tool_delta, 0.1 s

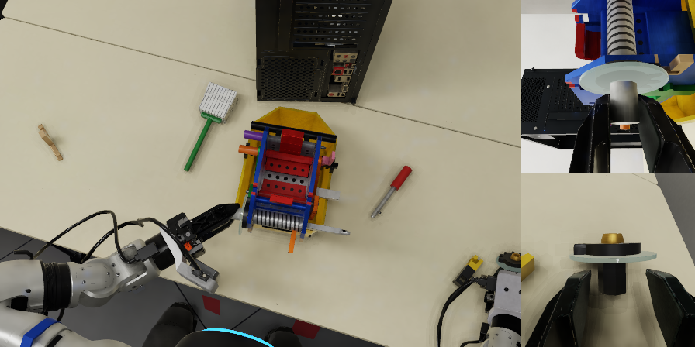R 428 924 138, 42 41 81, 88 -39 -26, 42. L -40 774 208, 86 0 51, 0 100 0, 18. Camera 942, 0 95 32, 100 0 0

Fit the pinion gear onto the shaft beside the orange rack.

R499496501501499499458 L500500500500500500482
